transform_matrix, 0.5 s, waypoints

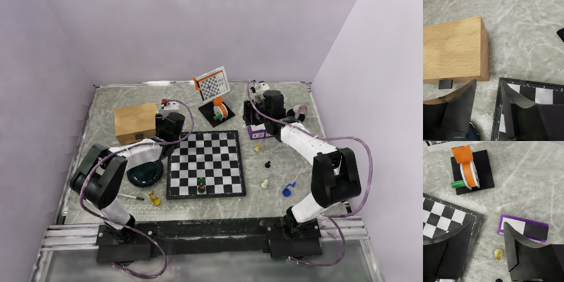R 429 -179 165, 79 29 -54, 33 -94 -2, 52. L 409 176 121, 88 23 -42, 16 -97 -19, 39. Camera -173 22 953, 52 -4 -86, -4 -100 2
right matrix: 0.512 0.334 0.792 0.429 0.163 -0.942 0.292 -0.179 0.843 -0.020 -0.537 0.165; gripper: 0.052
left matrix: 0.451 0.163 0.878 0.409 -0.101 -0.968 0.231 0.176 0.887 -0.193 -0.420 0.121; gripper: 0.039

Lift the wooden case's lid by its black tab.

right matrix: 0.512 0.334 0.792 0.429 0.163 -0.942 0.292 -0.179 0.843 -0.020 -0.537 0.164
left matrix: 0.522 0.209 0.827 0.363 0.057 -0.976 0.210 0.261 0.851 -0.062 -0.522 0.108; gripper: 0.056
